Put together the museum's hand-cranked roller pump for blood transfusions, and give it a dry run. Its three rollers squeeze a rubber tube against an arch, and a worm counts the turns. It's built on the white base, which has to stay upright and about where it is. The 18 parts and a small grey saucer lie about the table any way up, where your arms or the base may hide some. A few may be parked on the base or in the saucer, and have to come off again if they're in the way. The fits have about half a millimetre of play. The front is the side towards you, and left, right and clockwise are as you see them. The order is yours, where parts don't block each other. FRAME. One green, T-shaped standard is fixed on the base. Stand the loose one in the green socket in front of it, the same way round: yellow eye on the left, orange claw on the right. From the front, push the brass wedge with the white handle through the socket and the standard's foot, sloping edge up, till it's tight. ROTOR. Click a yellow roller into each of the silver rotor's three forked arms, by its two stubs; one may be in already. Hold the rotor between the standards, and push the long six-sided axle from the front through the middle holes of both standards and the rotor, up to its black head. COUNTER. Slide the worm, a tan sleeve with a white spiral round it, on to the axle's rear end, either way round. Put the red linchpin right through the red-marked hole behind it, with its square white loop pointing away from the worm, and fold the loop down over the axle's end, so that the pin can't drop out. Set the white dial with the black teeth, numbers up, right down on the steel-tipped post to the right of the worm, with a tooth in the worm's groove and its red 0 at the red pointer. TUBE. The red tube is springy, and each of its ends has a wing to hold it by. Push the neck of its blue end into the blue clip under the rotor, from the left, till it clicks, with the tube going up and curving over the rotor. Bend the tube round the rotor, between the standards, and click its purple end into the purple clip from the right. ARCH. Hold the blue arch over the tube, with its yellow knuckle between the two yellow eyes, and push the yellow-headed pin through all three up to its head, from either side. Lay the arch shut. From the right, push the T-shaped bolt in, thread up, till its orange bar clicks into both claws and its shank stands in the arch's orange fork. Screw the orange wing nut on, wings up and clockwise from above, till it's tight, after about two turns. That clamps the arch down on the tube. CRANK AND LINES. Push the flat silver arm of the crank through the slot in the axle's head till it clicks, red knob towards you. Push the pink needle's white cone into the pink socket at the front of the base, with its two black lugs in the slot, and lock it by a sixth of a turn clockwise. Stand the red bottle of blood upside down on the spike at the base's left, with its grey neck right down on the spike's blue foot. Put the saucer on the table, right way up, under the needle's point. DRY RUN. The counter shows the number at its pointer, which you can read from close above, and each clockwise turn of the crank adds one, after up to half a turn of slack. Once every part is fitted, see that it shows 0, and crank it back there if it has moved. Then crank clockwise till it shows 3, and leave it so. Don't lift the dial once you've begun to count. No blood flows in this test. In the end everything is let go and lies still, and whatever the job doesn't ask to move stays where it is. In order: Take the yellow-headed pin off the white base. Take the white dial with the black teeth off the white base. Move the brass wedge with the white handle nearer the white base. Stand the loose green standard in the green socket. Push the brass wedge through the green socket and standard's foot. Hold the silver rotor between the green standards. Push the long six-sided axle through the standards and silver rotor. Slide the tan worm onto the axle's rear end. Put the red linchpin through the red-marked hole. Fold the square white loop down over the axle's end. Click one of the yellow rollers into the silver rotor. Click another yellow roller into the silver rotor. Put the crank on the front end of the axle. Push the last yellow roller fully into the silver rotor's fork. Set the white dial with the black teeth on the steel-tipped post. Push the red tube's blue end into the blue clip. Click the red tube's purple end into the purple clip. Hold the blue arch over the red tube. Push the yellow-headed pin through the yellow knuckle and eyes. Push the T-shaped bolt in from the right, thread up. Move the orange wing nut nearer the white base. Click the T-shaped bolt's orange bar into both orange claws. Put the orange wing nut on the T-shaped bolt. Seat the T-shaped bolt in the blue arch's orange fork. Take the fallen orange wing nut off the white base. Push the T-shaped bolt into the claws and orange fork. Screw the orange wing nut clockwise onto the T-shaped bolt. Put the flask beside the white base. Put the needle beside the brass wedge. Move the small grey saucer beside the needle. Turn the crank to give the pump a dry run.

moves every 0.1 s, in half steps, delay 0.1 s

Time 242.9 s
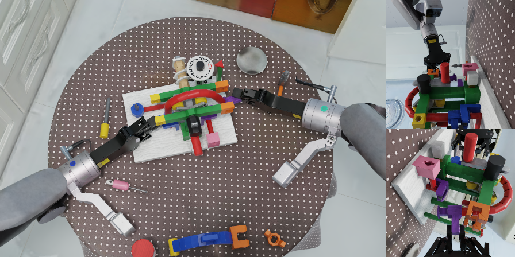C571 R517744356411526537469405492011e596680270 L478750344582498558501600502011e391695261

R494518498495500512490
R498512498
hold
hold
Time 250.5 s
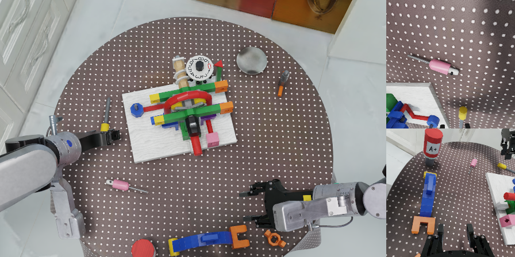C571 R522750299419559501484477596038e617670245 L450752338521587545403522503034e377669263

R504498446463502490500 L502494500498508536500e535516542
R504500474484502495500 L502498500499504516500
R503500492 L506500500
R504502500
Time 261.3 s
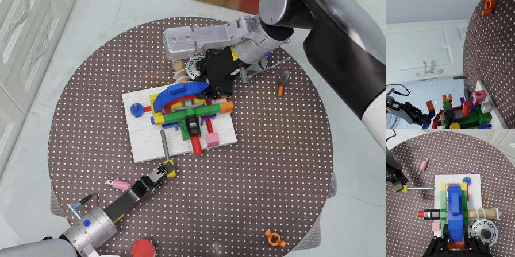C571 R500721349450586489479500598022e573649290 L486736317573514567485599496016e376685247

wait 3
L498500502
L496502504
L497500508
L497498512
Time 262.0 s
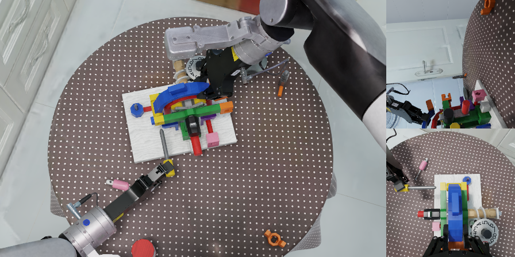C571 R500722349450586489479500598022e573649290 L486736317573514567484599496016e376685247

L497498512
L499498510
L499498508
L499498508
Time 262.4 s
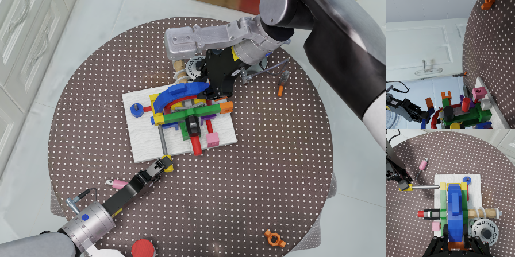C571 R500722349450586489479500598022e573649290 L485736319573514567484599496016e376685248

L499500508
L499498512
L499498514
L497500514
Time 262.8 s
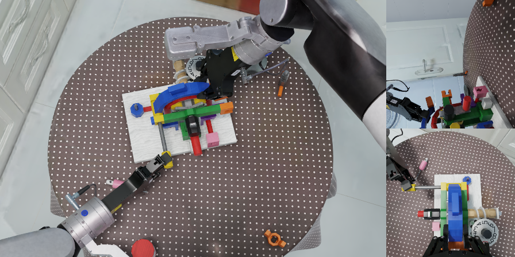C571 R500722349450586489479500598022e573649290 L485736321573514567485599496016e376685248

L497500512
L497500512
L497500512
L497500512
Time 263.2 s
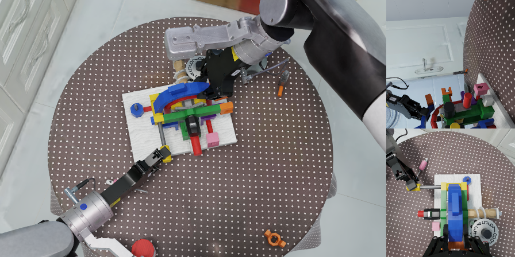C571 R500722349450586489479500598022e573649290 L484736324573514567485599496016e377685249

L497500514
L500500500
L500500500
hold
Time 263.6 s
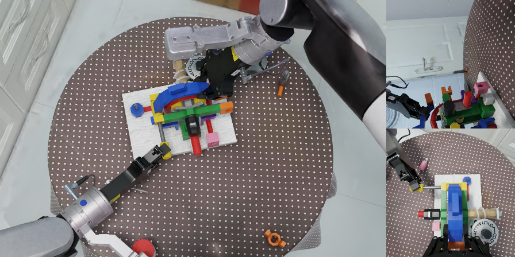C571 R500722349450586489479500598022e573649290 L484736325573514567485599496016e377685250

hold
hold
L500500500500504500490
L500500502502506500490
L499500508
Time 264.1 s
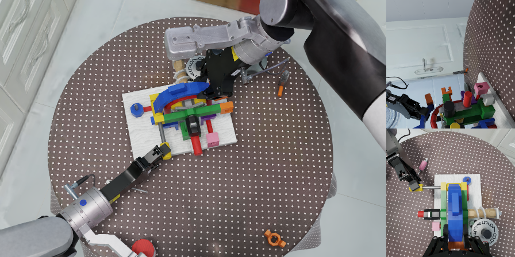C571 R500722350450586489479500598022e573649290 L484736325574514566485599497016e377685250

L497500512
L500500500
L500500500
hold
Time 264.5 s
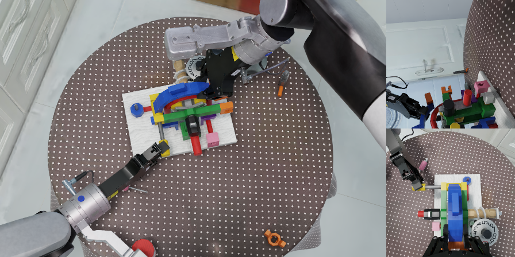C571 R500722349450586489479500598022e573649290 L483736326574513566485599498016e377684250

hold
hold
R500500500498498502490
hold
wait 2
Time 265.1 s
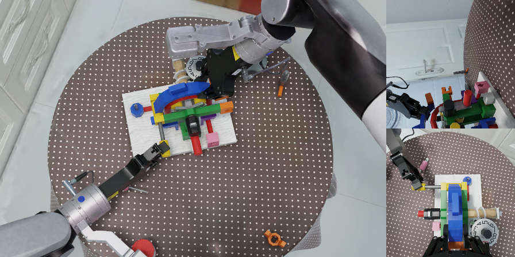C571 R500722350449585488478501598022e572649290 L484736326574513565485599498016e377684250

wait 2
L500498498
L502498494
L502498494
L502498496
L500498504
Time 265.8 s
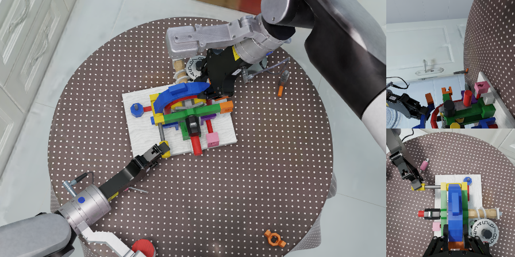C571 R500722350449585488478501598022e572649290 L484736326574513566485599497016e377684250

L499498510
L499498512
L497498514
L497498516
L497498516
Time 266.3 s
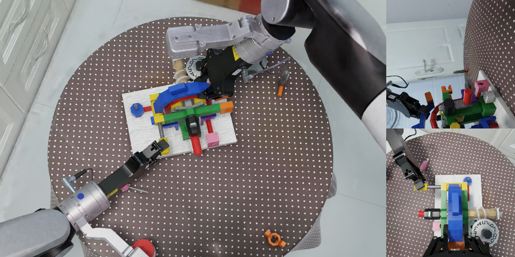C571 R500722350449585488478501598022e572649290 L483736328575513565484599497016e377684250

L497498516
L497498518
L497498516
L497498516
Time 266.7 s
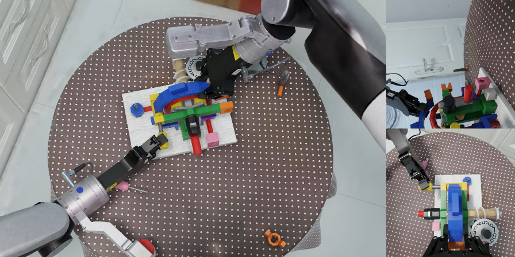C571 R500722350449585488478501598022e572649290 L483736330575513565485599497016e377685251

L497498518
L495498520
L500500500
L500500500
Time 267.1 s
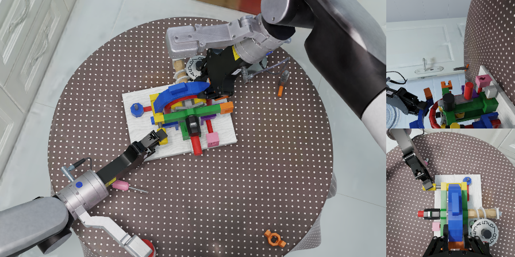C571 R500722350449585488478501598022e572649290 L482736332575513565485599497016e378685252

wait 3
L502500500
L504500498
L504500498
L504500498
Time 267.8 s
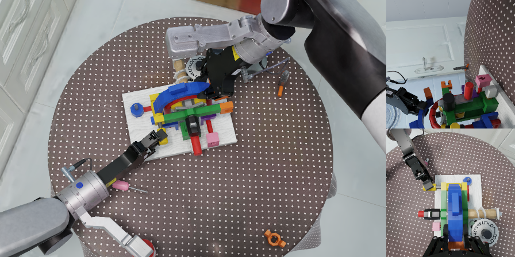C571 R500722350449585488478501598022e572649290 L482736332574513566485599498016e378685252

L502500502
L501500508
L499500512
L500500500
L500500500
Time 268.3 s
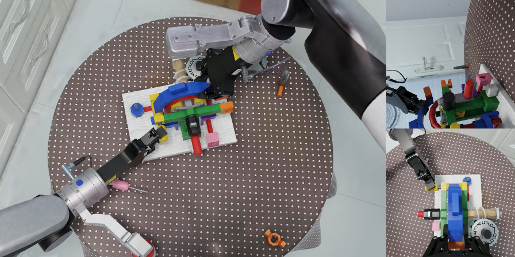C571 R500722350449585488478501598022e572649290 L482736333574513566485599498016e378685252

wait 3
L500500498
L500500494500498500490
L500500494
hold
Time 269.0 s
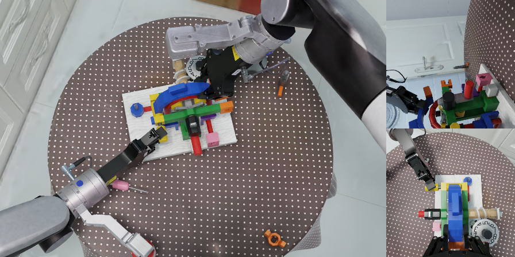C571 R500722349449585488478501598022e572649290 L482736333574513566485599498016e378685252

L498500504
L497500510
L495500514
L495500514
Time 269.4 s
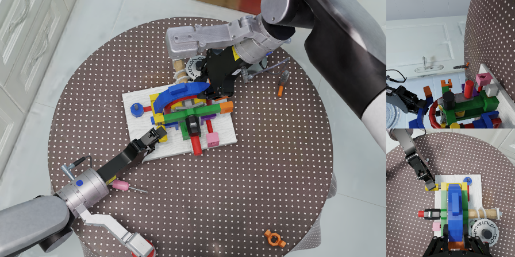C571 R500722349449585488478501598022e572649290 L482736334574513566485599498016e378685252

L497500512
L497500510
L498500506
L498500504
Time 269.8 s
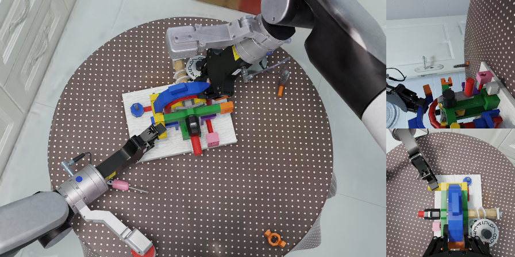C571 R500722350449585488478501598022e573650290 L482736335574513566485599498016e378685253

L498500504
L498500504
L498500504
L498500504
L498502504
R504510502499500512490 L498500504
R508516501495500520490
R508518501493502522490
R506514502495502518490
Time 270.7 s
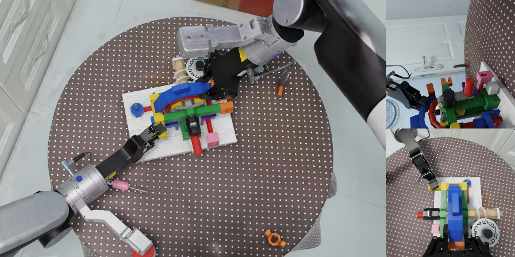C571 R501724350442580487478500598022e574653289 L482736335574513566485599498016e378685253

R506514500497502516490
R504512500497500516490
R504512502495500516490e496516500
R502510500497500512490e494510502
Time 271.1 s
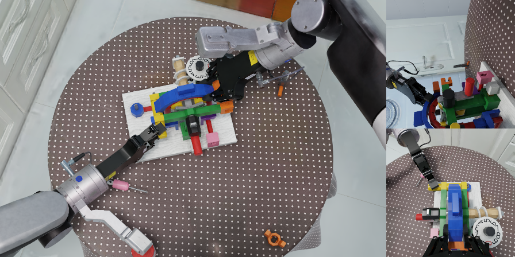C571 R503726350433573485478500598022e576658289 L482736335574513566485599498016e378685253

R500506500
hold
hold
hold
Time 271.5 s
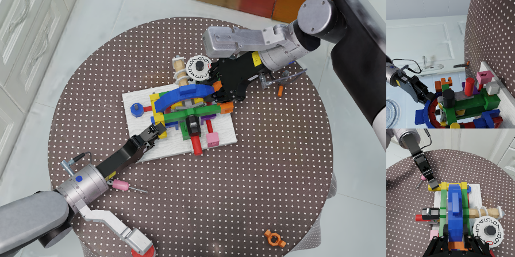C571 R503727350430570485478500598022e575659289 L482736335574513566485599498016e378685253

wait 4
R500500500500500500515
R500500500500500500515
R500500500500500500513
hold
hold
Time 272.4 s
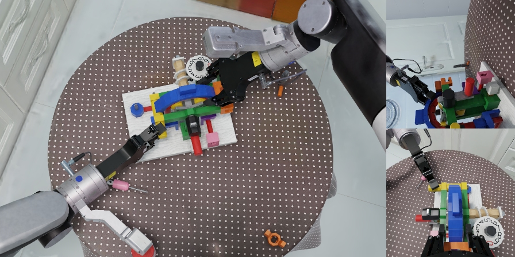C571 R503727350430570485478500598035e575659289 L482736335574513566485599498016e378685253

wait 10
R514486503
R528472506
R549464515500510500500
R561466520500518500500
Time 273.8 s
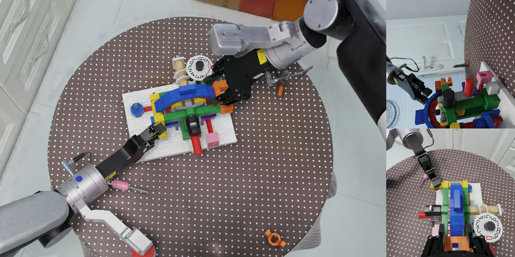C571 R505725350431570484477500597035e576658289 L482736335574513566485599498016e378685253

R574500525500542500496
R580532527500564500500
R591552516498572500500
R591554514498572500500
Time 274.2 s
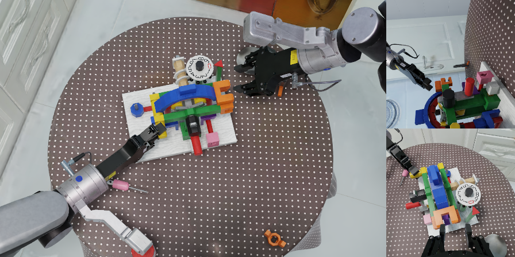C571 R520726357430570510513500599032e593656280 L482736335574513566485599498016e378685253

R589554514498572502500
R585552514498570502500
R585556512498570500500
R583556513498570500500
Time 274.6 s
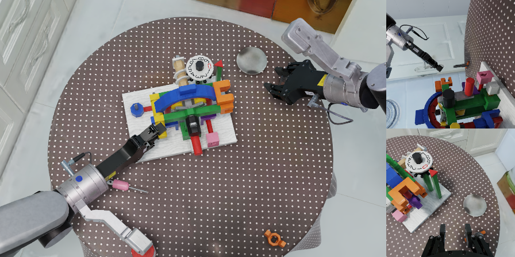C571 R536735361441570540556500583032e606659267 L482736335574513566485599498016e378685253

R565544506498554502500
R544534501498538500500e511532477
R522516503498520500500e505522488
R506508496
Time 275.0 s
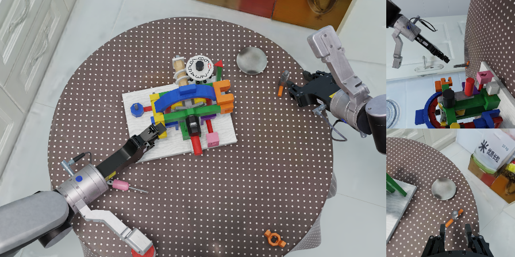C571 R549744364463570561585500553032e610664261 L482736335574513566485599498016e378685253

hold
hold
hold
hold
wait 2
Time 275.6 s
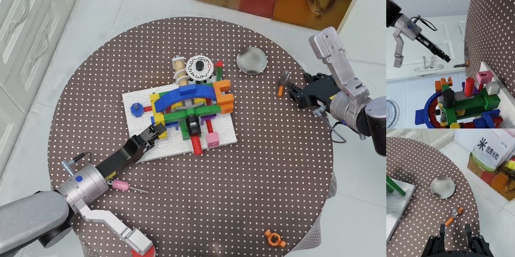C571 R550744363463571561586500551032e610665261 L482736335574513566485599498016e378685253

hold
R491516515
R484528525
R479528521
R483524517
R487522517
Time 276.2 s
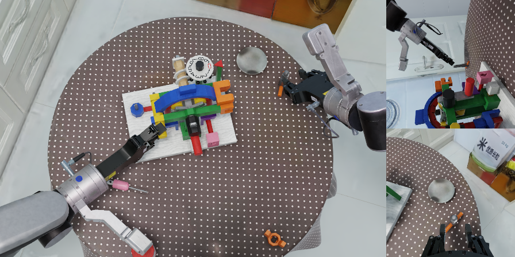C571 R548748367464571561586500551032e607667264 L482736335574513566485599498016e378685253

R487520515
R491514509
R490512507
R493512509
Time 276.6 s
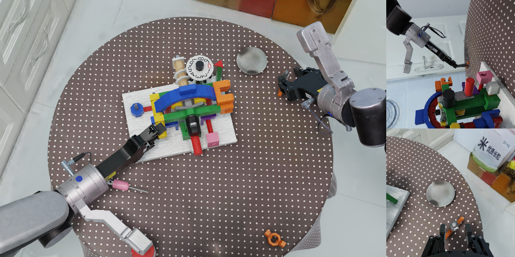C571 R546752370464571561586500551032e604669267 L482736335574513566485599498016e378685253

R491512509
R493512509
R491512509
R494508504500500500468
